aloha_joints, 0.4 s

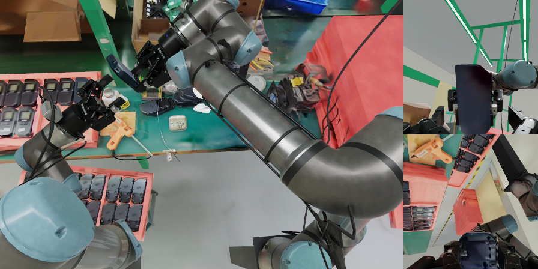R joints -58 -109 -85 -70 149 -69, 487 107 404, -41 76 -51, -91 -36 20, 51. L joints -57 -93 -147 -22 -20 -112, 465 155 412, 47 -81 34, -88 -42 22, 87. Camera 69 -2 1035, 37 -8 -92, -8 -100 5
[-0.993, -1.631, -2.564, -0.377, -0.355, -1.954, 1.00, -1.011, -1.906, -1.478, -1.223, 2.604, -1.210, 0.59]

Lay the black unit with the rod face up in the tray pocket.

[-1.026, -1.582, -2.541, -0.544, -0.347, -1.862, 0.79, -1.011, -1.906, -1.478, -1.223, 2.604, -1.210, 0.13]
